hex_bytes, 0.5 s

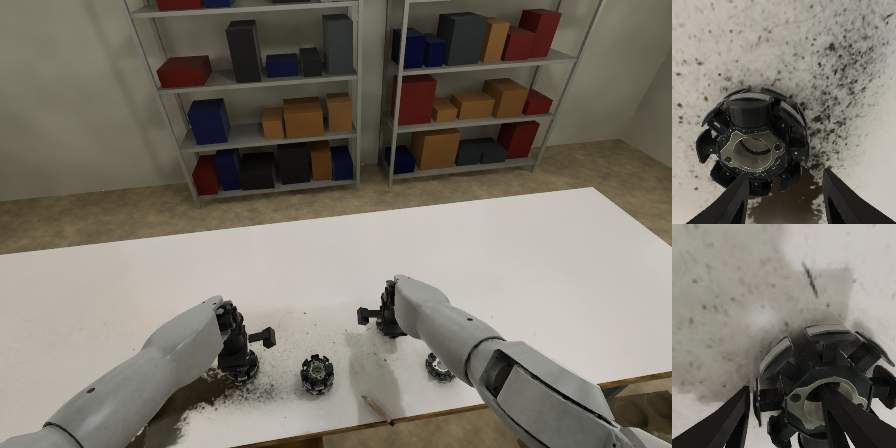R 140 889 554, -1 99 13, -1 -13 99, 45. L -275 828 422, -1 100 -1, 24 -1 -97, 45. Base. Camera 912, -2 65 76, 100 3 0

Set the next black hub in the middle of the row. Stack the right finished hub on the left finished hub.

85486C6987DD8267E57BF8008008007FC7FA7F97AB800800800
